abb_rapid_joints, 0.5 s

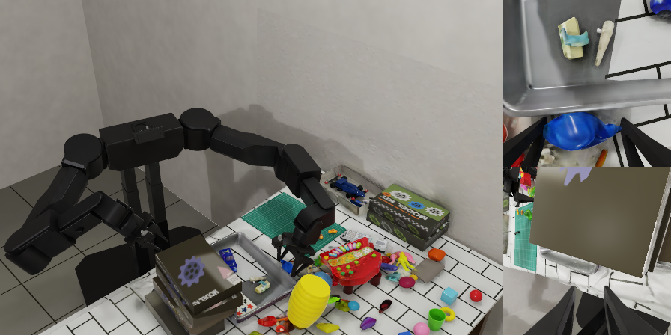R joints -69 39 50 -122 -107 -62 65, 515 -81 156, 22 64 -74, 28 -77 -58, 29. L joints 81 -38 -80 45 78 -80 -59, 658 265 39, 1 -44 -90, -100 -7 2, 74. Torso joints 160. Base. Camera 1679 -367 1225, -74 37 -56, 45 89 0
T_ROB_R: MoveAbsJ [-68.5,39.0,50.0,-122.4,-107.3,-62.1,64.8], vmax, fine, tool0;
T_ROB_R: g_MoveTo 28.8;
T_ROB_L: MoveAbsJ [81.0,-38.1,-80.4,44.6,77.6,-79.8,-59.1], vmax, fine, tool0;
T_ROB_L: g_MoveTo 74.2;
Set_torso [160.0];
Set_base [0.0,0.0,0.0];

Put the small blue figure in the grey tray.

T_ROB_R: g_MoveTo 29.9;
T_ROB_L: MoveAbsJ [83.1,-38.6,-81.9,45.1,78.8,-79.1,-59.4], vmax, fine, tool0;
T_ROB_L: g_MoveTo 68.2;
